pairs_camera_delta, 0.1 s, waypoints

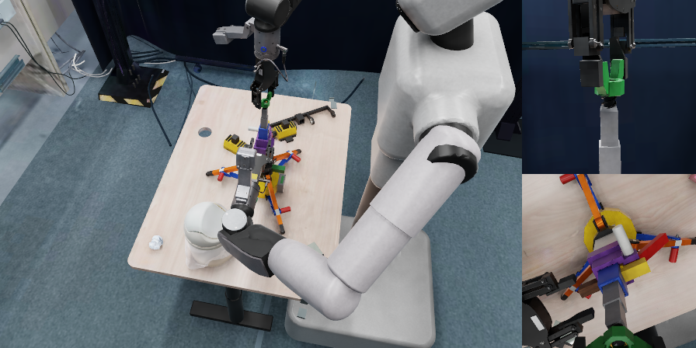R 10 -196 1059, 0 59 81, 61 -64 47, 47. L -2 -81 1127, 21 -79 58, 98 17 -12, 40. Camera 1121, 0 -60 -80

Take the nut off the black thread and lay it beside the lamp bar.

R: position x=-1 y=-2 z=-4 rotation rx=+0.1 ry=-0.2 rz=+0.0 grip=-11 | L: position x=+0 y=+0 z=+0 rotation rx=+0.0 ry=+0.1 rz=+0.4 grip=+1
